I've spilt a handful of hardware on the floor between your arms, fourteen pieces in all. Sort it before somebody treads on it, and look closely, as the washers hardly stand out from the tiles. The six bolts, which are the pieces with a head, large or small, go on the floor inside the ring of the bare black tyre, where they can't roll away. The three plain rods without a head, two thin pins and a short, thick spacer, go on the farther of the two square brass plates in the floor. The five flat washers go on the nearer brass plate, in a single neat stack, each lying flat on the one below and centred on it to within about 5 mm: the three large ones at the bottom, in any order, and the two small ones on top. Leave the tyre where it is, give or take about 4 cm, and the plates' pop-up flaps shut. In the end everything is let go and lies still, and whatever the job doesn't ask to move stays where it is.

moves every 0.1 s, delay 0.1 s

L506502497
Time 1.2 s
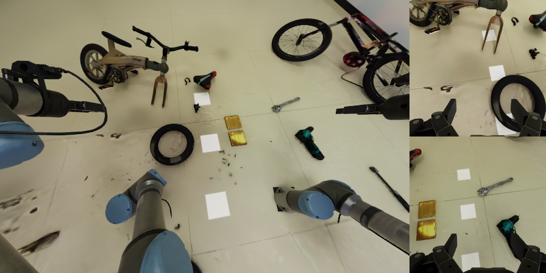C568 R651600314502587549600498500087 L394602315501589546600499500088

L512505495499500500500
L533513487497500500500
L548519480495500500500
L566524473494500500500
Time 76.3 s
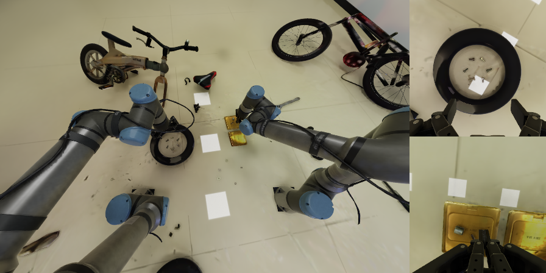C568 R569693353501600500528500404003 L453655311500600500580500559088

R501522503
R501516501
R500509499
R500506499
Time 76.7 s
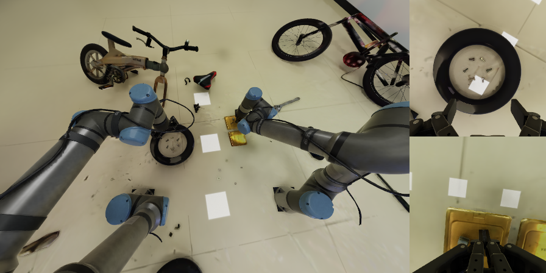C568 R570699355501600500529500404003 L453655311500600500580500559088

R501503499499500501514
R501502500499500501508
R501501500500500500508
hold
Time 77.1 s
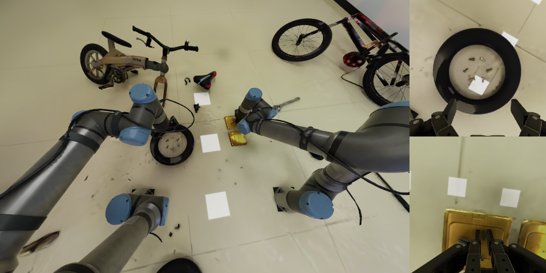C568 R570700355500600500529500404012 L453655311500600500580500559088

hold
hold
hold
R500494500
R500489500
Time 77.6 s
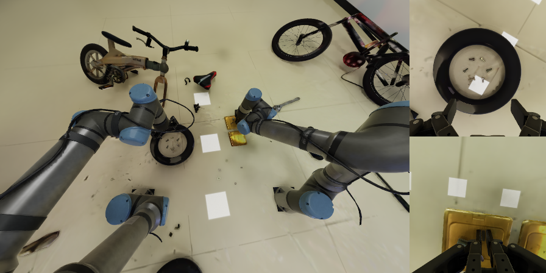C568 R570700355501600500529500404011 L453655311500600500580500559088

R499479497500500500518
R497473494500499500518
R490478477500498500517
R484488462500497500505
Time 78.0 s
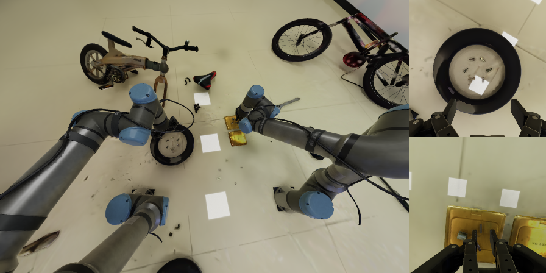C568 R569692352501600500530500405029 L453655311500600500580500559088

R477497441500497500500
R474498433500496500500
R471500427500496500500
R471500427500496500500
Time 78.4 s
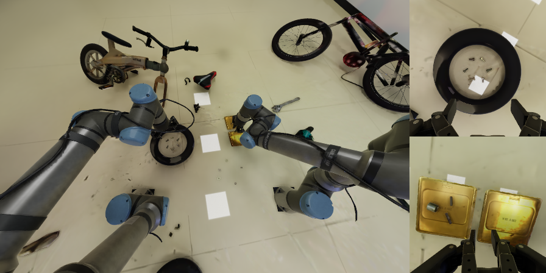C568 R561691332501600500534499406029 L453655311500600500580500559088

R471500427500496500500
R472499427500495500500
R472499427501495500500
R471499426501495500500
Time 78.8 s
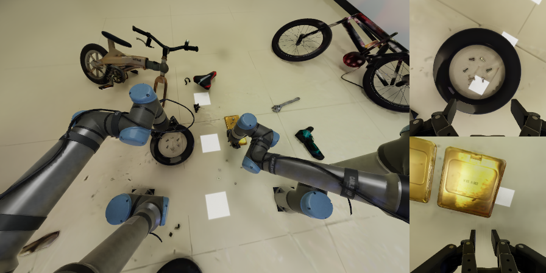C568 R550691305501600500539499408029 L453655311500600500580500559088

R471500426500496500500
R472500427500496500500
R472500426500496500500
R472500426500495500500
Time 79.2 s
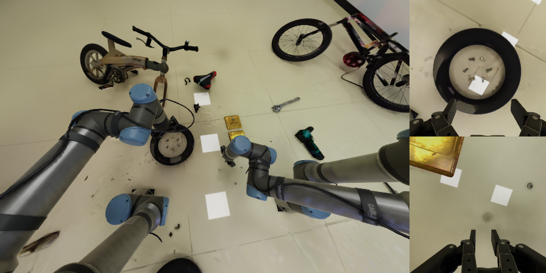C568 R538691278501600500544500410029 L453655311500600500580500559088

R474500433500496500500
R477500439500496500500
R484502459
R489505474
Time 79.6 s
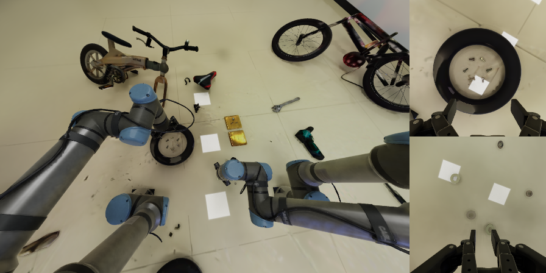C568 R529691255501600500549500413029 L453655311500600500580500559088

R495504491
R498502496
hold
hold
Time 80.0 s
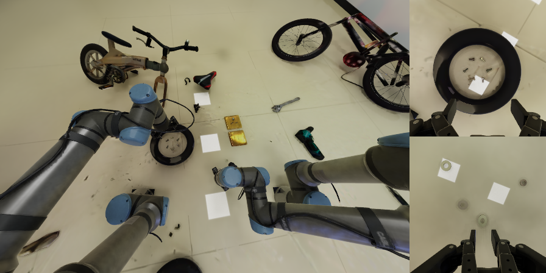C568 R527692250501600500549500413029 L453655311500600500580500559088

R502505501
R505510503
R507517504
R508520504
R505519502
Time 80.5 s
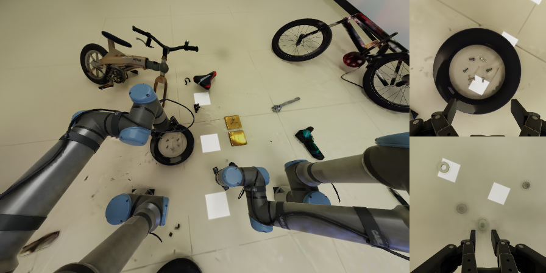C568 R528696251500600500549500413029 L453655311500600500580500559088

R502515501
R500510501
R501508501
R501505501
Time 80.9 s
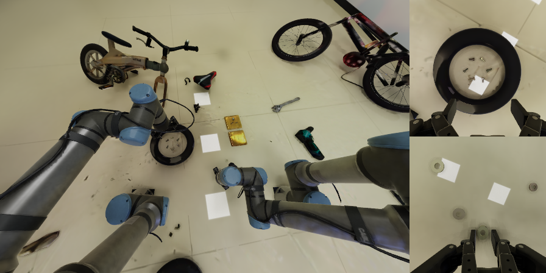C568 R529702251501600500549500413029 L453655311500600500580500559088

R500503501
hold
hold
R500500500500499500471
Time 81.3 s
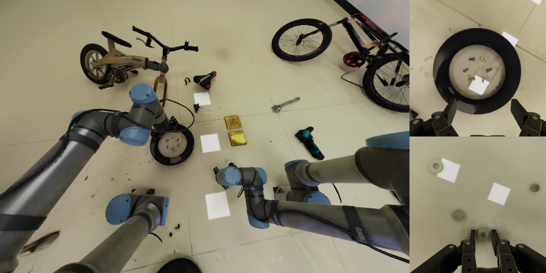C568 R529702251501600500549500413029 L453655311500600500580500559088

R500500500500499500471
R500500500500500500471
R500500500500500500482
R500500500500500500482
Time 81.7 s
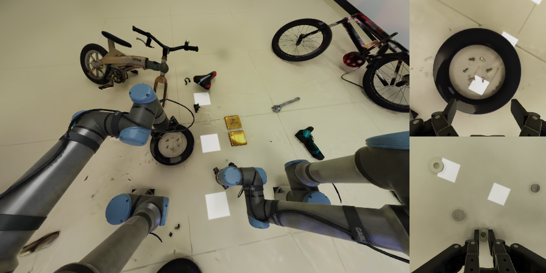C568 R529702251501600500550500413018 L453655311500600500580500559088

R500500500500500500482
R500495500
R500489500
R502476504
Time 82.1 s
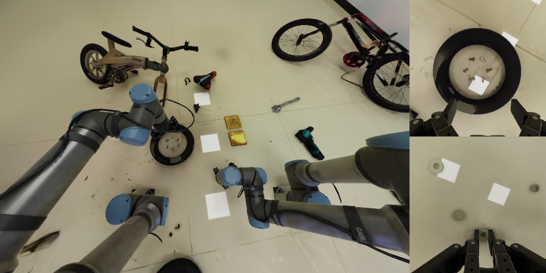C568 R529701251501600500550500413018 L453655311500600500580500559088

R504468508500499501490
R514473526500497501490
R522484541500495500490
R532495559500494500490
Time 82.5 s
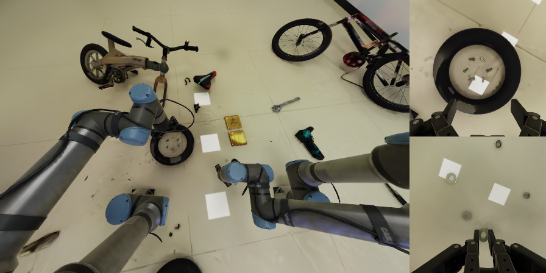C568 R532692257500600500552500414018 L453655311500600500580500559088

R536498566500493500490
R539500571500492500490
R539500571500492500490
R538500571500493500490
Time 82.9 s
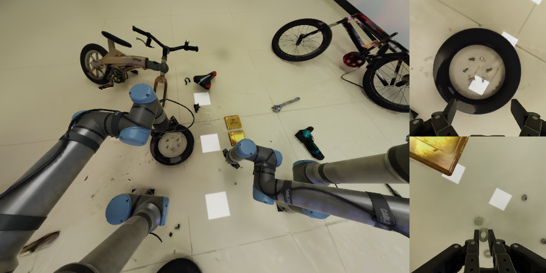C568 R548691284500600500560500420018 L453655311500600500580500559088

R538500571500493500490
R537500570500493500490
R537500569500492500490
R531503557500494500490
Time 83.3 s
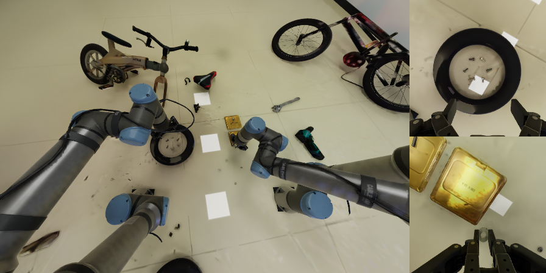C568 R561691307500600500566500425018 L453655311500600500580500559088

R525505546500495500490
R514515525
R506522513
R501522501
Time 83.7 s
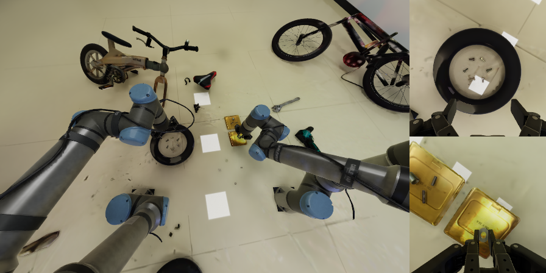C568 R569694322500600501570500429018 L453655311500600500580500559088

R501516500
R501509499
R501506499
R501503499499499500514
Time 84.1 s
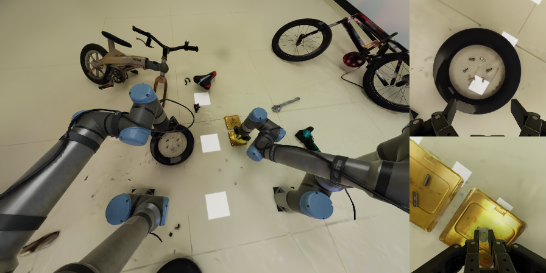C568 R570700323500600501570500429018 L453655311500600500580500559088

R501501499499499500513
R500500500500500500513
R500500500500500500507
hold
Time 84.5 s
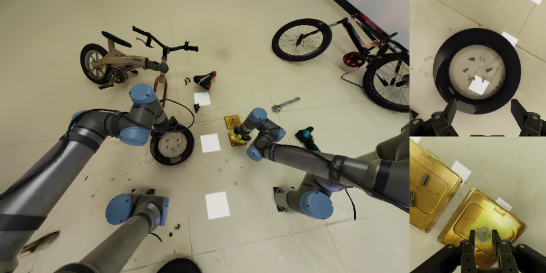C568 R570700323500600500570500429031 L453655311500600500580500559088

hold
hold
hold
R500494500
R500489500
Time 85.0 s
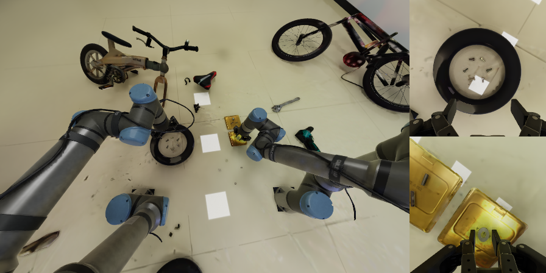C568 R570700322500600500571500429031 L453655311500600500580500559088

R497478497
R495473493
R485479477500497500500
R476489463500495500500
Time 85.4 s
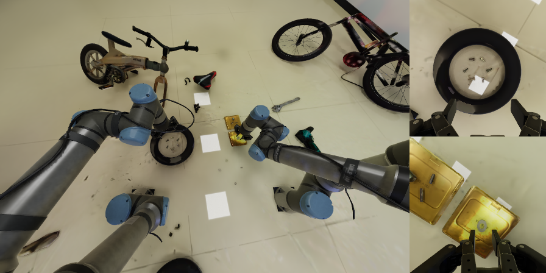C568 R569693320500600500571500429031 L453655311500600500580500559088

R466498444500493500500
R461499436500492500500
R458500431501491500500
R458500432501491500500
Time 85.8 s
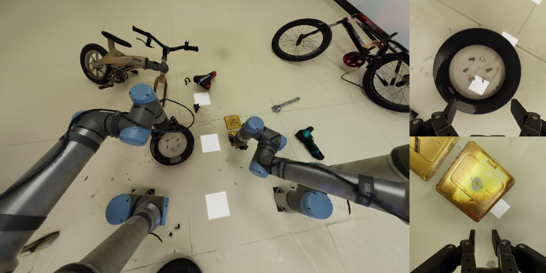C568 R556691301500600500577500436031 L453655311500600500580500559088

R458500431500492500500
R458500431500492500500
R462500436500492500500
R465500442500493500500
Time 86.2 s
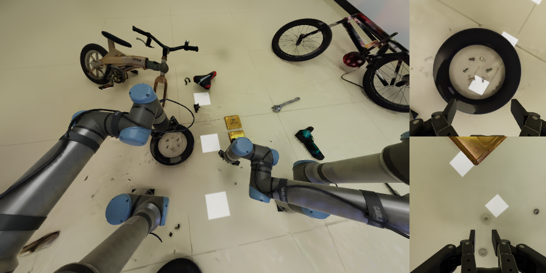C568 R539691276500600500583500444031 L453655311500600500580500559088

R476503461500495500500
R484505475500497500500
R494505491
R498503496
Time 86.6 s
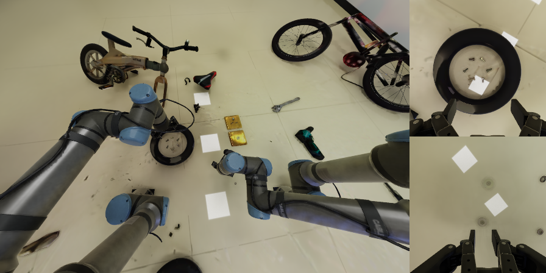C568 R531692263500600500586500450031 L453655311500600500580500559088

hold
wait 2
R502505502
R503510505
R504517507
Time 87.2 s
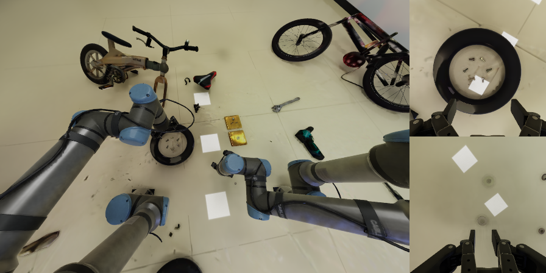C568 R531693263500600500586500450031 L453655311500600500580500559088

R504520507
R503519505
R501515502
R500510501
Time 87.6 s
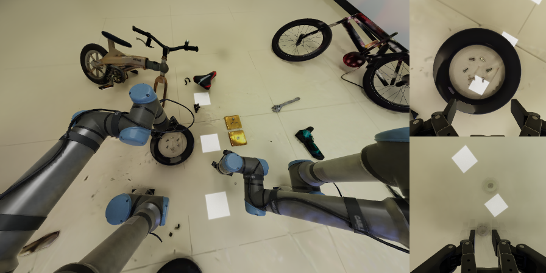C568 R532700265500600500586500450031 L453655311500600500580500559088

R500507500
R500504500
R501502500
hold
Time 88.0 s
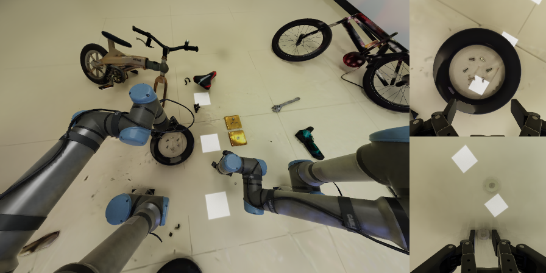C568 R532702265500600500586500450031 L453655311500600500580500559088

hold
R500500500500500500469
R500500501500500500469
R500500501500500500470
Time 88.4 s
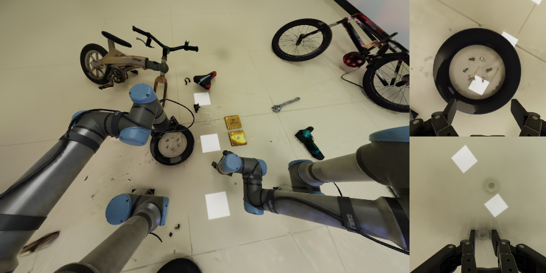C568 R532702265500600500586500450025 L453655311500600500580500559088

R500500501500500500480
R500500500500500500480
R500500500500500500480
R500495500
R500491500
R501478503
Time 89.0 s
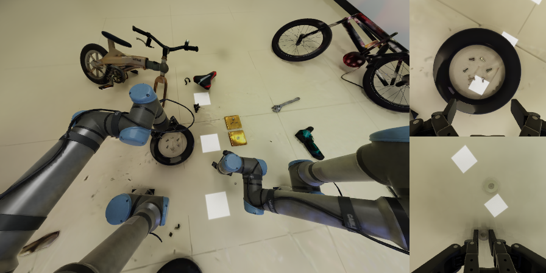C568 R532701265501600500586500450020 L453655311500600500580500559088

R502470505
R511471519
R519481531
R530491549
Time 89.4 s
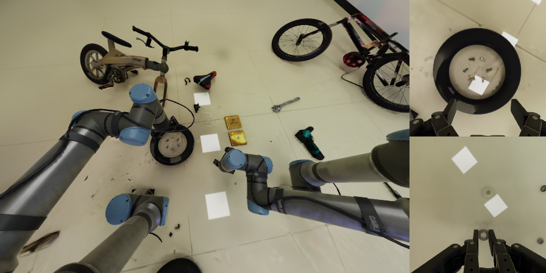C568 R535693269500600500586500450020 L453655311500600500580500559088

R535497557
R539500563
R540500563
R540499564
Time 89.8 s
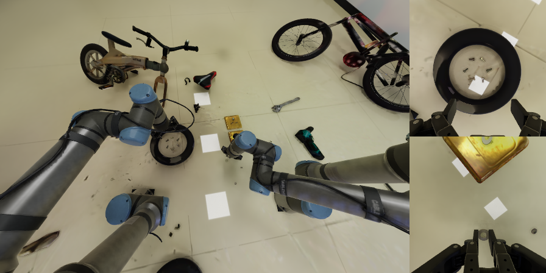C568 R548691289500600500586500450020 L453655311500600500580500559088

R539500564
R535500558
R532501551
R521503534
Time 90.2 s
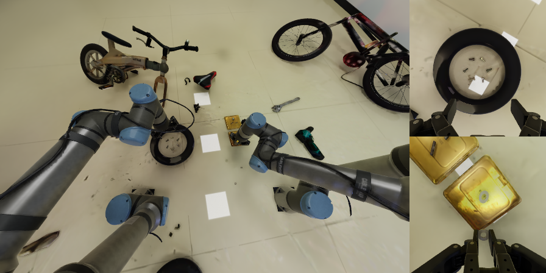C568 R563691311500600500586500450020 L453655311500600500580500559088

R513506521
R504504508
R502501504
hold
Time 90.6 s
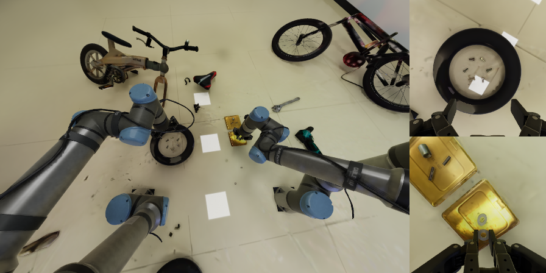C568 R568693319500600500586500450020 L453655311500600500580500559088

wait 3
R501503504
R503505507
R505509509
R505511509
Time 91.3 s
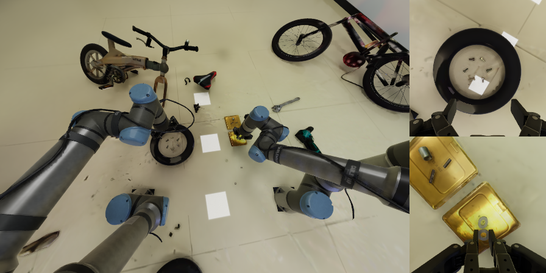C568 R568694320500600500586500450020 L453655311500600500580500559088

R503513506
R502514502
R501511500
R501508499
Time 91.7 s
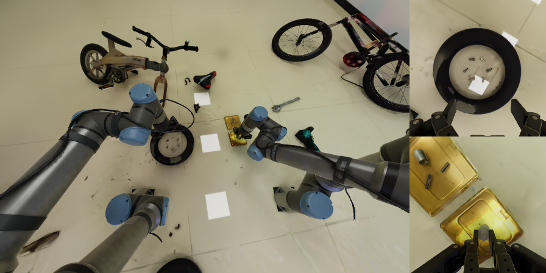C568 R569698322500600500586500450020 L453655311500600500580500559088

R500505499
R501504499
R501503499500500500514
R501501500500500500511
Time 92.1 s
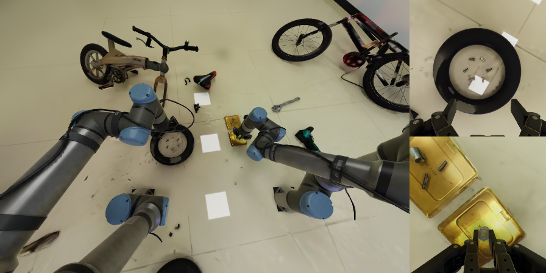C568 R570699322500600500586500450020 L453655311500600500580500559088

R501501500500500500511
R501501500499500500505
hold
hold
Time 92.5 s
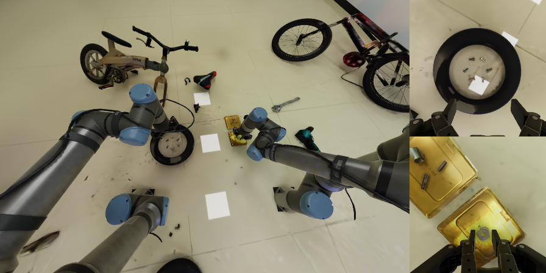C568 R570700322500600500586500450030 L453655311500600500580500559088

hold
hold
R500495500
R500490500
R498480497
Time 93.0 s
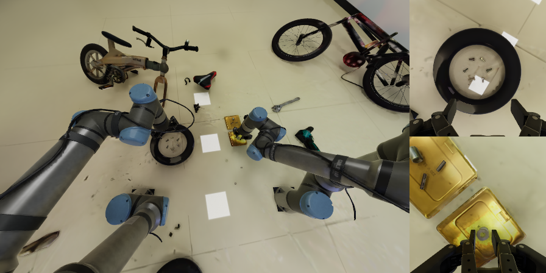C568 R570699322500600500586500450030 L453655311500600500580500559088

R496474495
R488479481
R482489469
R472497450
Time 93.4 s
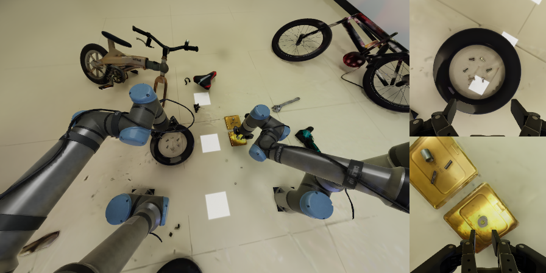C568 R567692318500600500586500450030 L453655311500600500580500559088

R467498441
R463499433
R464500433
R467500440
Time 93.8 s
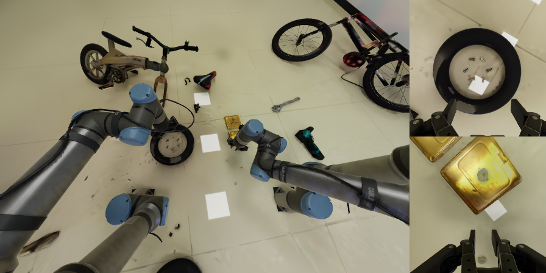C568 R555691297500600500586500450030 L453655311500600500580500559088

R470499447
R480502464
R488504477
R496504492
